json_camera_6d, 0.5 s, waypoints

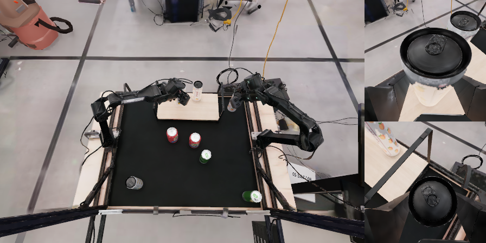R 319 -142 982, -31 -10 95, 83 -51 22, 58. L -13 -174 1004, 44 -27 86, 81 54 -24, 57. Camera 1032, 0 -40 -92
{"right": {"position": [0.319, -0.142, 0.982], "rotation": [-0.463, -0.853, -0.242, 0.831, -0.513, 0.215], "gripper": 0.058}, "left": {"position": [-0.013, -0.174, 1.004], "rotation": [0.394, -0.801, -0.451, 0.808, 0.535, -0.244], "gripper": 0.057}}

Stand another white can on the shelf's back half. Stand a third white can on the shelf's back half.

{"right": {"position": [0.319, -0.142, 0.982], "rotation": [-0.463, -0.853, -0.240, 0.831, -0.512, 0.216], "gripper": 0.043}, "left": {"position": [0.016, -0.203, 1.051], "rotation": [0.312, -0.740, -0.596, 0.812, 0.533, -0.237], "gripper": 0.043}}
